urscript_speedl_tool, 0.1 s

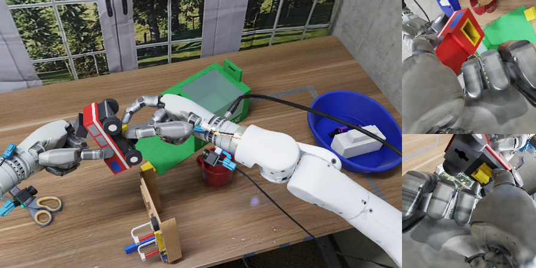R -139 518 416, -91 24 -33, 28 -21 -94, 28, tips -58 -142 233, -53 -179 234, -23 -143 136, -2 -144 133, 17 -151 126. L -175 545 390, 91 42 -1, -19 44 88, 46, tips -80 139 220, -88 205 222, -45 148 126, -24 150 123, -4 157 116. Camera 852, 0 79 61, 100 0 0

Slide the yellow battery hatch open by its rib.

speedl(in_tool([0.000, -0.006, 0.022, 0.00, 0.00, 0.00]), a=5) # right
rq_move(174) # right
set_thumb([0.000, 0.000, 0.000]) # right
set_index([0.000, 0.000, 0.000]) # right
set_middle([0.000, 0.000, 0.000]) # right
set_ring([0.000, 0.000, 0.000]) # right
set_little([0.000, 0.000, 0.000]) # right
speedl(in_tool([-0.002, 0.002, -0.004, 0.00, 0.00, 0.00]), a=5) # left
rq_move(242) # left
set_thumb([0.000, 0.000, 0.000]) # left
set_index([0.000, 0.000, 0.000]) # left
set_middle([0.000, 0.000, 0.000]) # left
set_ring([0.000, 0.000, 0.000]) # left
set_little([0.000, 0.000, 0.000]) # left
